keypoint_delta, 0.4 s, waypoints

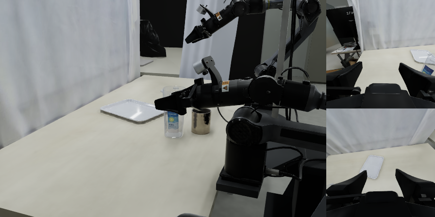R 116 123 1239, -78 57 23, 35 9 93, 76. L 15 212 686, -91 21 34, 37 12 92, 100. Camera 425, 0 32 95, 100 1 0

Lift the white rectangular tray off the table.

R426495493515520504518520491
